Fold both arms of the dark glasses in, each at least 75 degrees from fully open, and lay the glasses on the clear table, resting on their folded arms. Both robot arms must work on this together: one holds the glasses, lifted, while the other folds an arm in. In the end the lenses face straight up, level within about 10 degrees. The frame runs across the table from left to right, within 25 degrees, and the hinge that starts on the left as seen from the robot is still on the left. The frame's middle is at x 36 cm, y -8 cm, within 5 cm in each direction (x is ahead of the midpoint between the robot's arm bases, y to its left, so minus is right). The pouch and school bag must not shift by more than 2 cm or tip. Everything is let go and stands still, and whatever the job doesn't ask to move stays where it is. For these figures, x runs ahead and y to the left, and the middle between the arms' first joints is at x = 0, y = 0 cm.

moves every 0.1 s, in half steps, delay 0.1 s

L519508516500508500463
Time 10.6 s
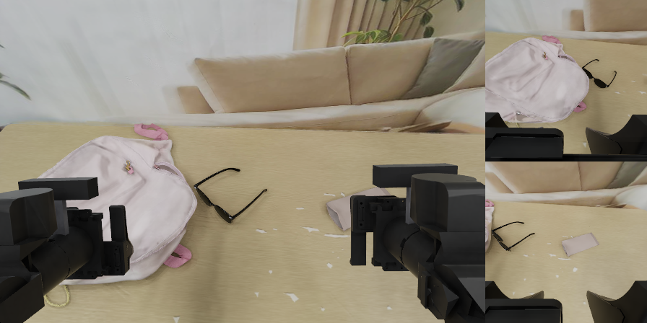C548 R547621313501567574600501497073 L435620311502568574600498498074

L537516531498518501463
L574536557496534501477
L600556575492548501500
L616566584490556502506
L620566583488558502500
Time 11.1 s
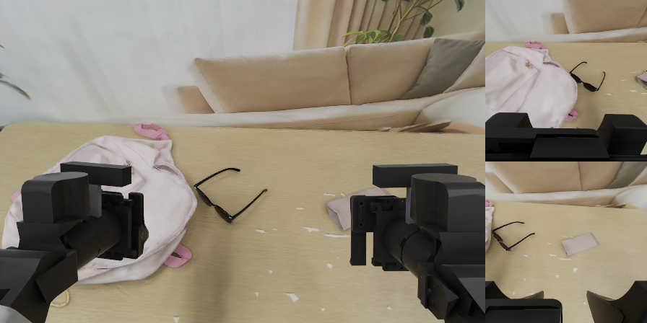C548 R547621313501567574600501497073 L448625324517568572598499478035

L620564583493558503500
L618562583494556502500
L614572580494554502500
L614580578494552502500
L601582568494544502500
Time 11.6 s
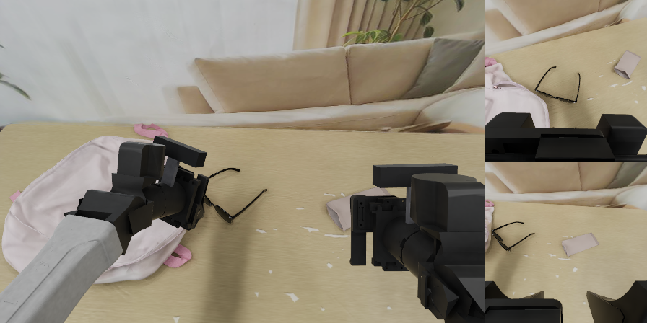C548 R547621313501567574600501497073 L471637343539570560584499446035

L586580557494538502500
L566572543496528501500
L554564535498520501500
L541556523497514499500
L534554517496510500500
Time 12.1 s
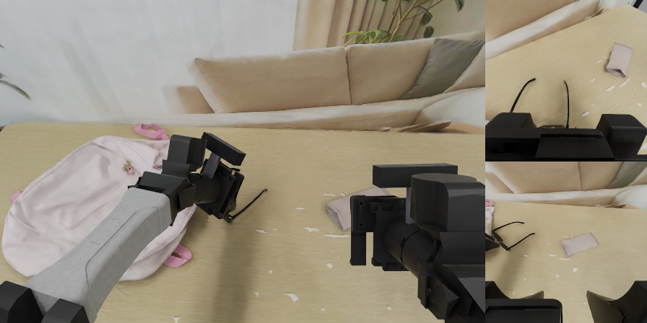C548 R547621313501567574600501497073 L483649353548570552575499433035

L525548510494508500500
L522544507494506502500
L518538502496504501500
L515534501
L512532498494502502500
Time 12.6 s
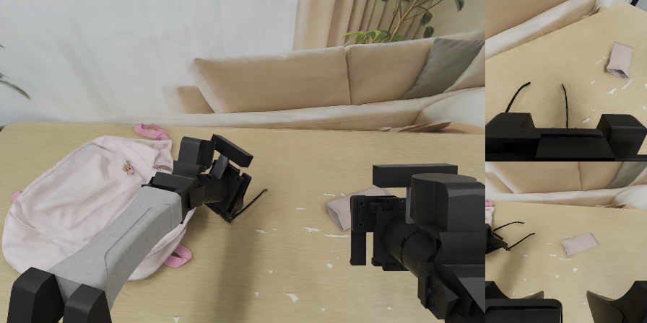C548 R547621313501567574600501497073 L486651356550570552573499432035

L509534495493502503500
L509534495493502503500
L509534495493502503500
L507532495493502503500
L507532495493502503500
L506532493493502503500
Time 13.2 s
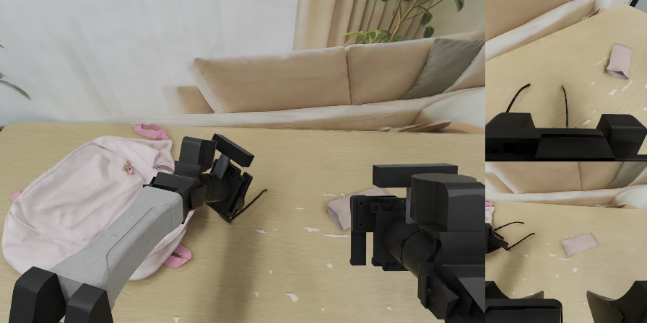C548 R547621313501567574600501497073 L486652356550570552573499432035

L506532493493502503500
L506532493493502503500
L506532493493502503500
L506532493493502503500
L506534493493502503500
L505530492493502503500
L504520494
L502510495
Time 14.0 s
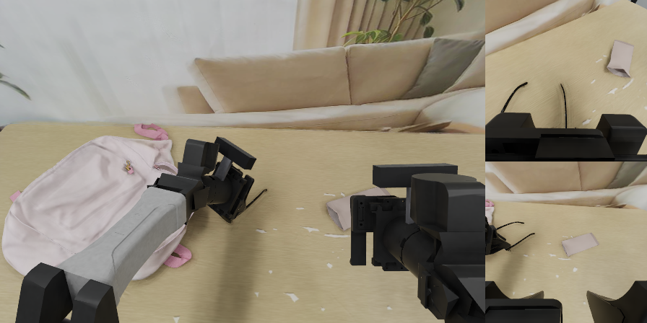C548 R547621313501567574600501497073 L487655356549571550573498431035

L500508496
L500508496
L500510496
L500508496
L500508496
L500508496
L500508496
L500508496
L501508497
L501508497
L502506499
L502506499
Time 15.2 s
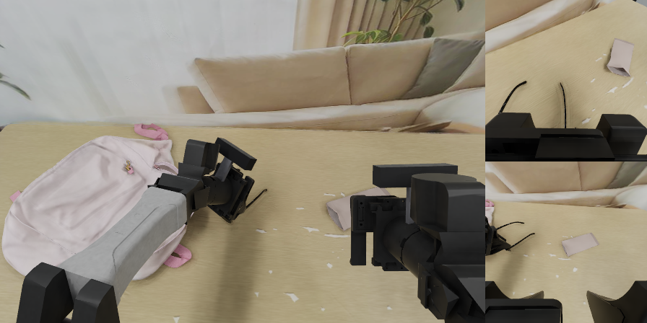C548 R547621313501567574600501497073 L487655355549572550573498431035

L502506499
L508516503500500500485
L512528508500500500485
L518540512500500500495
L519548516498500501506
L517542515
L513532517
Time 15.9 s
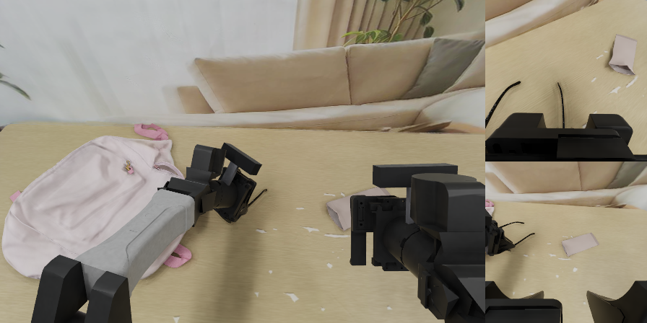C548 R547621313501567574600501497073 L490663357550572548571497430020

L508516516
L506506515
L504502511
L503500507
L500502506
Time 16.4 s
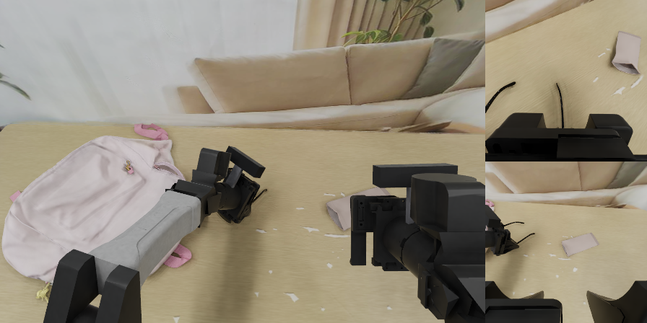C548 R547621313501567574600501497073 L491665358550572548571497430020

L500502506
L500502506
L500502506
L500502506
L500502506
L500502504
L499502503
hold
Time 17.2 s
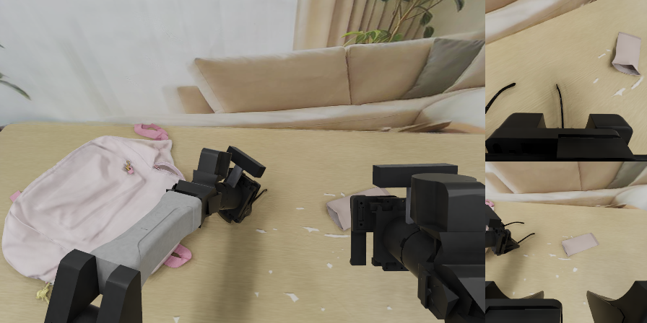C548 R547621313501567574600501497073 L491665359550572548571498430020

hold
hold
hold
hold
hold
L500500500500500500480
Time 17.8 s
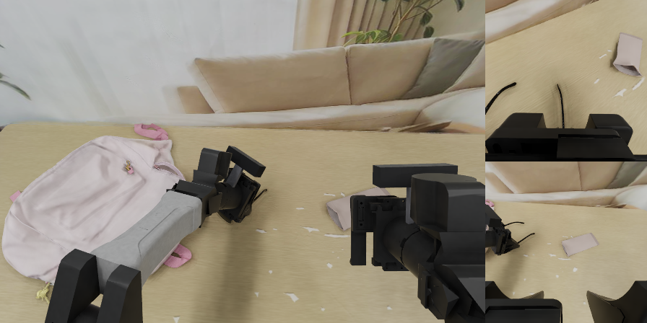C548 R547621313501567574600501497073 L491665359550572549572497431013

L500500500500500500480
L500500500500500500494
hold
hold
hold
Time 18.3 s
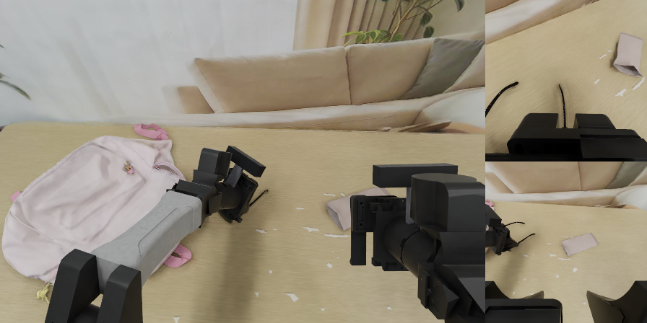C548 R547621313501567574600501497073 L491665359550572549572498431001

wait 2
L504494500
L508486499500498500500
L519484499500490500500
L529486497500484500500
L538488498498476501500
L541490501498470501500
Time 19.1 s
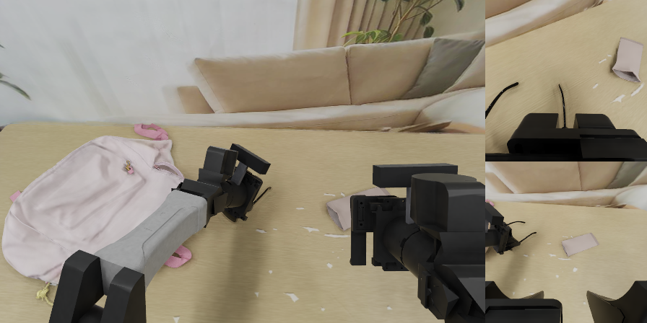C548 R547621313501567574600501497073 L496663359547571552576498434001

L540494508498462501500
L535500508498456501500
L530508510496452501500
L525512510496452501500
L520512512496454501500
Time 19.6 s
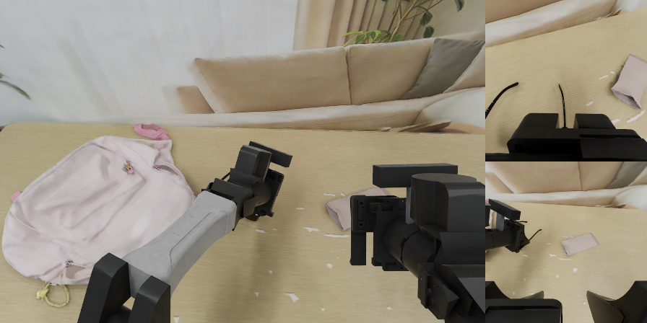C548 R547621313501567574600501497073 L507662360535571561588498453001

L513512512499456503500
L506514510501464502500
L500518506501472502500
L493514503499482503500
L490508502499488503500
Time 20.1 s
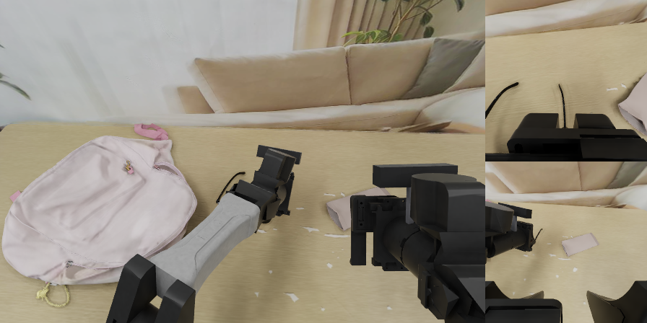C548 R547621313501567574600501497073 L510665362522571567596498471001

L492504501499494503500
L493506498
L494508496
L494506496
L494508496
L494508496
L494508496
L494506496
L494508496
L494506496
L494506496
L494506496
L494508496
L494506496
L494506496
L496506495
L496506495
L496506495
L496506495
L497506497
L496506495
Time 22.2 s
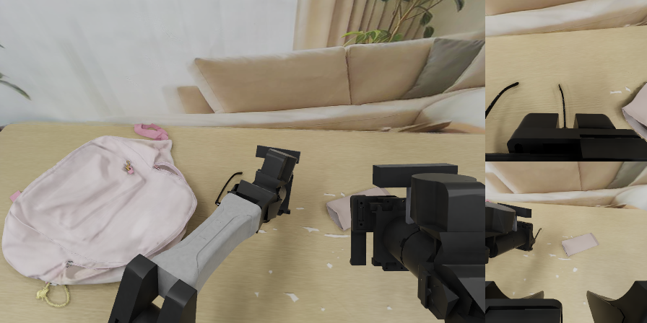C548 R547621313501567574600501497073 L510665362520571568596499473001

L497506497
L497506497
L497506497498500501520
L497506497498500501520
L497504497498500501516
L497504497
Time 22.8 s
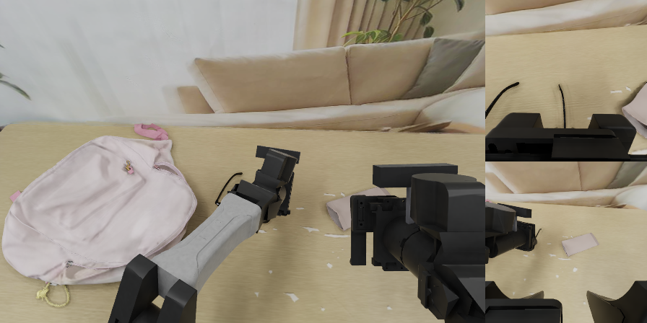C548 R547621313501567574600501497073 L510665362520571568596499473021

L497506497
L497506497
L497506497
L497500497
L497496497
L495456491
L494414490
R479516508504502499500 L468378474501498497500
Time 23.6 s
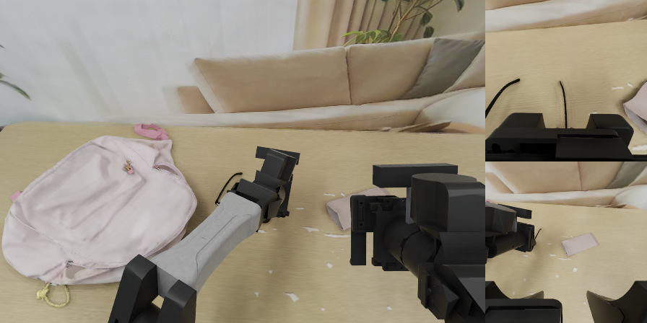C548 R547621313501566575600501497073 L508663359517576563596501473021

R460530518508506499500 L443350458502494495500
R424568525512510498500 L408354433499492496500
R407608525509518496500 L381366419498490494500
R400626525509526496500 L359396411492490497500
R408634529509532495500 L354424404487490499500
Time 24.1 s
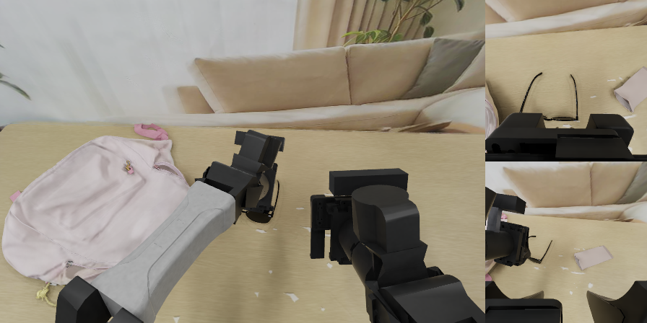C548 R528627322499552586600503499073 L492641347514577562598500478021

R417642530507536491500 L361440399485492499500
R423642529509536490500 L368440396485496499500
R430640535511536489500 L370436396487498499500
R436638540512534487500 L371432398489498498500
R455630539508530486500 L382440406490500497500
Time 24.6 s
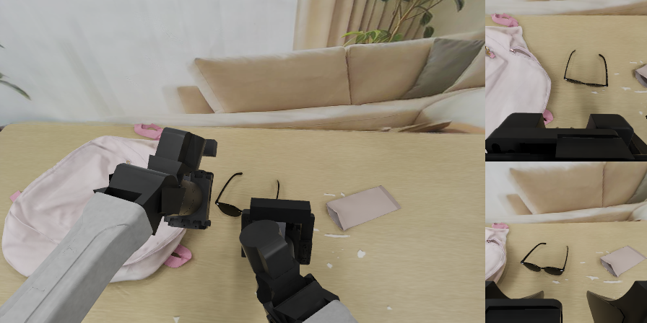C548 R504649334512539591599504486073 L463630328507585552599500488021

R465610543508526486500 L399450415491500499500
R479570551510520492500 L424464431493504498500
R483550551511516496500 L440474439493506498500
R494542541507512495500 L465486458495506498500
R501544532502508493500 L482494470497508499500
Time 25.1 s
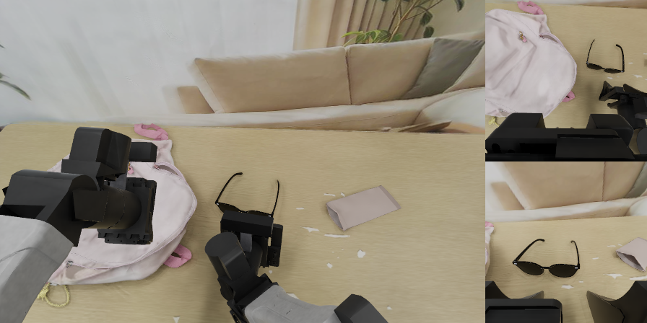C548 R497664344522532592597503476073 L446622317504588547600500493021

R508540521497506493500 L497496480499508498500
R510534515497504493500 L497496480499506498500
R511526513497504493500 L497496480
R512526510495504493500 L497496480
R513524506495502493500 L497496480
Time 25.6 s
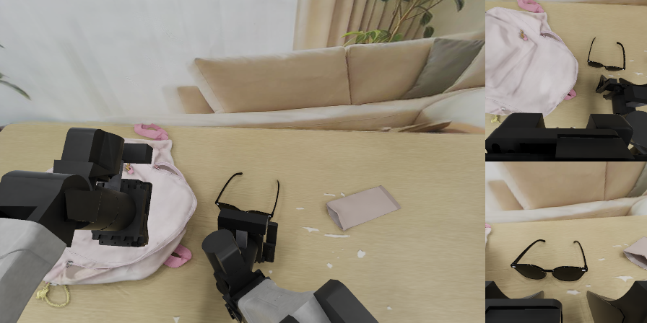C548 R496667347523531592597503475073 L446622316504588547600500491021

R511524502495502493500 L495496481
R511526500495502493500 L495496481
R511526500495502493500 L495496481
R511526500495502493500 L497496480
R510526498495502493500 L497496480
R510526498496502495500 L496496484
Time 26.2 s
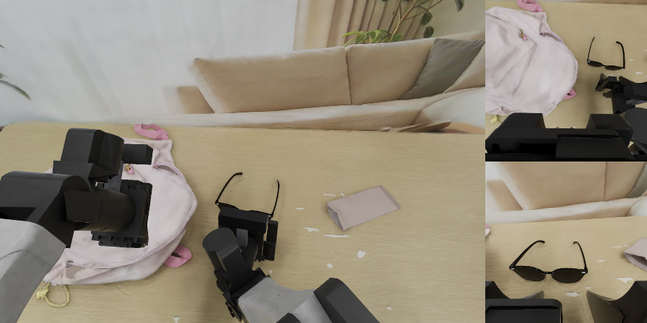C548 R497667348523531592597502475073 L447622316505588547600500491021

R510526498496502495500 L494498485
R510526498493502494500 L494498485
R510528498493502494500 L494498485
R510526498493502494500 L494498485
R510526498495502493500 L495498487
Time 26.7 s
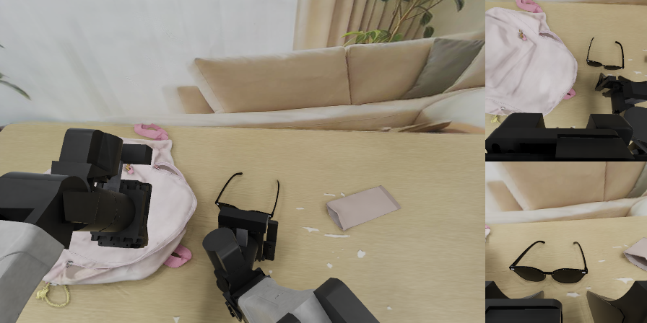C548 R497667348523530592597502475073 L446622316505588547600499490021

R510526498495502493500 L495498487
R510526498495502493500 L496498489
R510526498495502493500 L498500490
R510526498496502495500 L496498491
R510526498494502496500 L497498493
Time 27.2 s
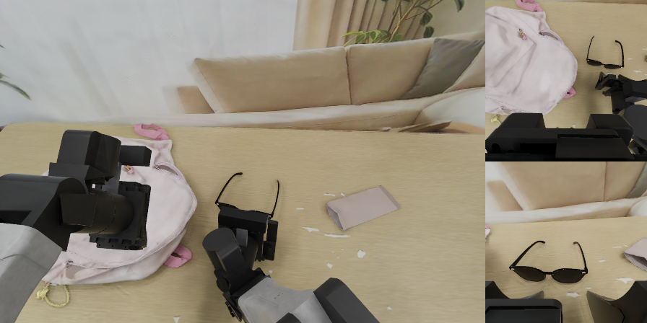C548 R496666348523530592597502475073 L446622315505588547599499490021

R510528498493502494500 L497498493
R510528498493502494500 L497498493
R510526498493502494500 L497498493
R510526498493502494500 L497498493
R510526498496502495500 L497498493
R510526498496502495500 L498498494
R510526498496502495500 L499500496
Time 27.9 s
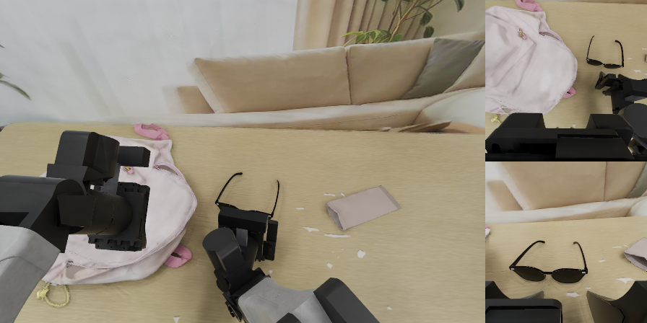C548 R496666348523530592597502475073 L446621314506588547599499490021

R510528498493502494500
R512528498493502494500
R510528498493502494500
R510528498493502494500
R516542502495502493500
R522556507496502495500
R525556510493502494500
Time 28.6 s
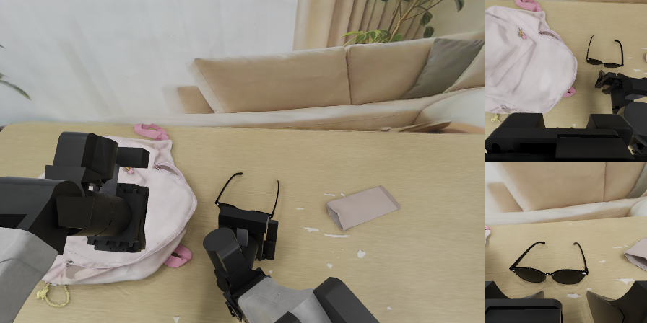C548 R497667349524529593597504474073 L446622314506588547599499489021

R524552508491502493500
R514534509493500494500
R505522513
R503514518
R503514520
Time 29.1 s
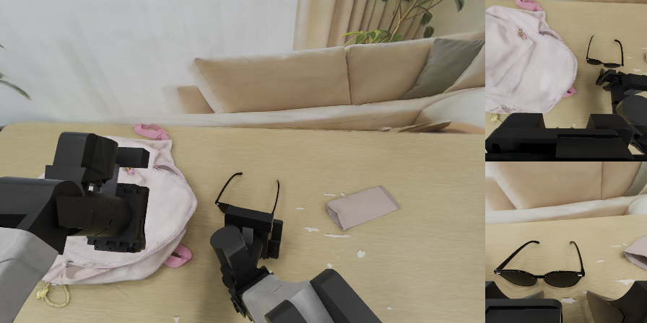C548 R499669352526529592596503472073 L446622314506588547599499489021

R507520519494498496500
R506526510492498495500
R505530509492498495500
R504528511492498495500
R505526513493498494500
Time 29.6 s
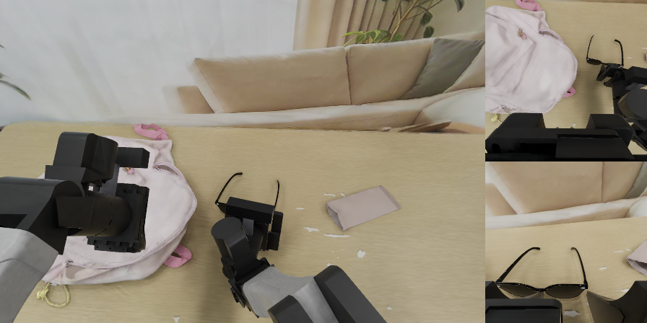C548 R500667355526529592596504472073 L446622314506588547599499489021

R507524512493498494500
R505526509493498494500
R506528504492498495500
R504532500492498495500
R504532499492498495500
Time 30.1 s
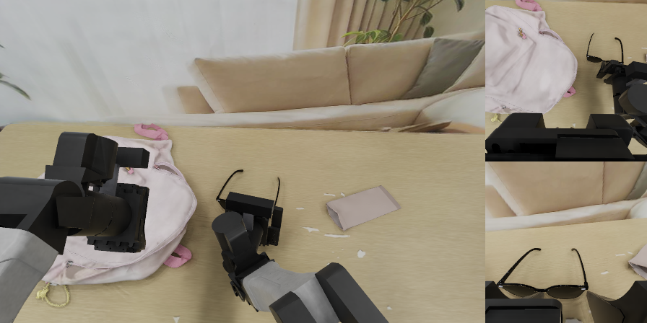C548 R500666357526528592596504472073 L446622314506588547599499489021

R504532499493498494500
R504532499493498494500
R504532499492498495500
R504530499494498496500
R504530499494498496500
R504530499494498496500
R504530499492498495500
R504530499492498495500
R504530499494498496500
R504528499494498496500
R504530499494498496500
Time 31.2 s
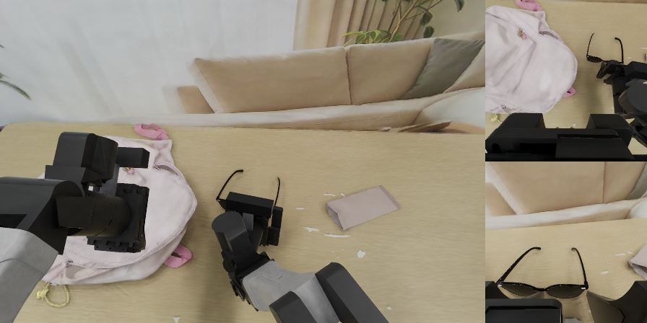C548 R500667357526529592596503472073 L446622314506588547599499489021

R504530499494498496500
R504530499494498496500
R504530499494498496500
R504530499494498496500
R504530499494498496500
R506528498494498496500
R504518499
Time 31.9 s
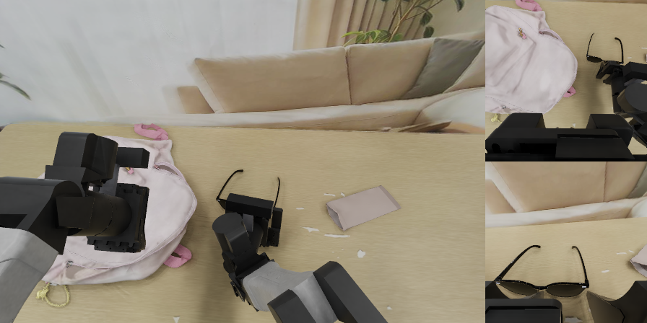C548 R500670357525530592596502473073 L446622314506588547599499489021

R502506499
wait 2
R499504492
R496504484
R496504484
R501506487
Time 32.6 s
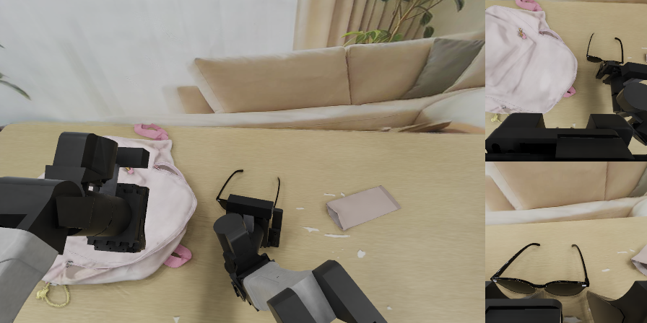C548 R500670357525530592596502473073 L446622314506588547599499489021

R504506494
R506506500
R506506500
R504506505
R504504509
R504504516
R504500516
R502500510
hold
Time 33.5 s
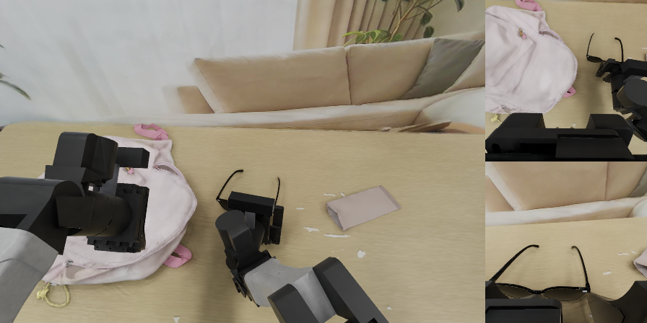C548 R501670359525530592596502473073 L446622314506588547599499489021

R500504500
R500504500
hold
hold
R496502501499502498460 L506504500497500499480
R494502500499502498460 L513510499494498496480
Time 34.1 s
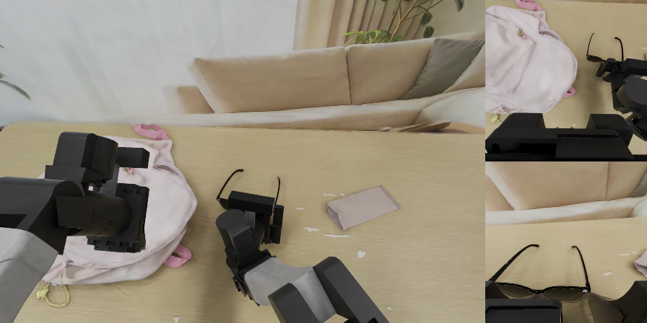C548 R501670360525531592596501473059 L446622314506588547599499489006

R496502500499502498460 L524520501487498494494
R499500498500502500462 L537530501482496492500
R499484492500502500484 L545540506479494489500
R499470487 L552538512479494489500
R502436461504496499500 L556536513480494488500
